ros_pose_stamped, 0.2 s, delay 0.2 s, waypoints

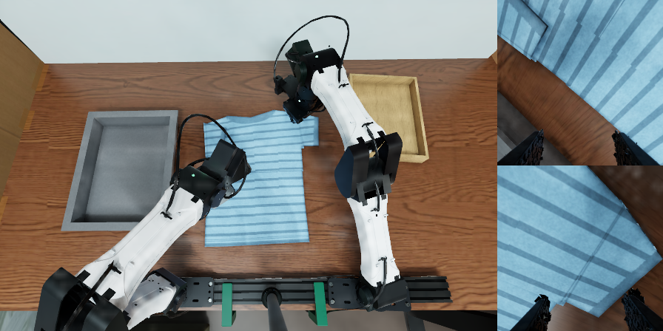R 487 -95 82, 8 1 -100, 60 -80 4, 40. L 276 144 115, 39 11 -91, -75 -54 -39, 40. Camera 64 35 799, 35 3 -94, 1 -100 -3
right_pose: {position: {x: 0.4868, y: -0.0949, z: 0.0821}, orientation: {x: 0.948, y: 0.315, z: 0.040, w: 0.008}}
right_gripper: {position: 0.0405}
left_pose: {position: {x: 0.2761, y: 0.1444, z: 0.1145}, orientation: {x: -0.865, y: 0.458, z: -0.150, w: 0.143}}
left_gripper: {position: 0.0397}

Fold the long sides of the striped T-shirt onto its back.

right_pose: {position: {x: 0.4618, y: -0.0901, z: 0.1171}, orientation: {x: 0.978, y: 0.206, z: 0.029, w: 0.002}}
right_gripper: {position: 0.0416}
left_pose: {position: {x: 0.3262, y: 0.1347, z: 0.1145}, orientation: {x: -0.900, y: 0.404, z: -0.138, w: 0.089}}
left_gripper: {position: 0.0404}
